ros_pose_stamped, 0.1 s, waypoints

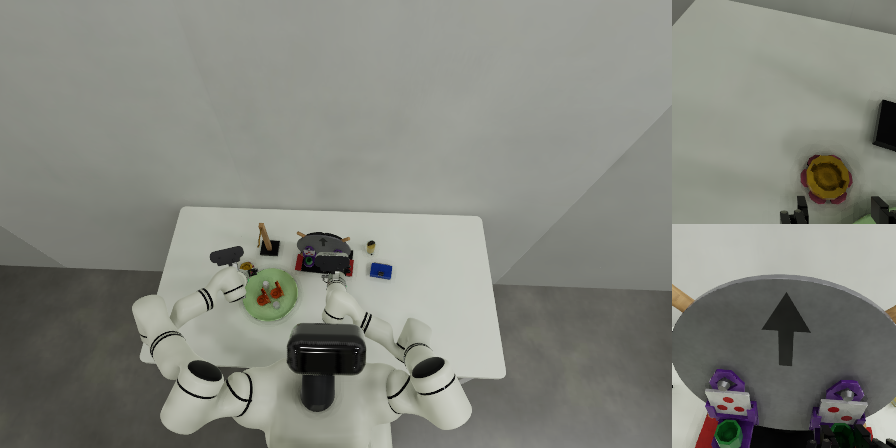R 440 -42 116, 72 -2 -70, -3 -100 -1, 21. L 432 282 61, 48 12 -87, 26 -97 0, 55. Camera -86 -41 1330, 49 0 -87, -2 -100 -1
right_pose: {position: {x: 0.4400, y: -0.0423, z: 0.1160}, orientation: {x: 0.921, y: -0.018, z: 0.389, w: 0.002}}
right_gripper: {position: 0.0209}
left_pose: {position: {x: 0.4323, y: 0.2816, z: 0.0609}, orientation: {x: -0.959, y: -0.125, z: -0.254, w: 0.031}}
left_gripper: {position: 0.0547}

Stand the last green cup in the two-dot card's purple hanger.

right_pose: {position: {x: 0.4400, y: -0.0403, z: 0.1140}, orientation: {x: 0.921, y: -0.016, z: 0.390, w: 0.000}}
right_gripper: {position: 0.0184}
left_pose: {position: {x: 0.4323, y: 0.2821, z: 0.0615}, orientation: {x: -0.959, y: -0.125, z: -0.254, w: 0.031}}
left_gripper: {position: 0.0552}
